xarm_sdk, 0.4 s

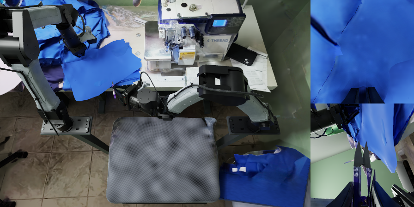R 129 180 83, 51 85 -12, -32 6 -95, 22. L 348 383 29, -1 1 -100, -74 -67 0, 8. Camera -218 8 748, 39 1 -92, 0 -100 -1
right.set_servo_cartesian([129.0, 179.7, 83.2, -97.3, 17.4, -33.3])
right.set_gripper_position(186)
left.set_servo_cartesian([347.6, 383.4, 28.6, -179.8, 0.9, -47.6])
left.set_gripper_position(72)

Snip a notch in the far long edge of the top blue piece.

right.set_servo_cartesian([129.0, 179.8, 83.3, -97.3, 17.3, -33.3])
right.set_gripper_position(189)
left.set_servo_cartesian([346.8, 383.1, 44.3, -179.8, 0.9, -47.6])
left.set_gripper_position(0)
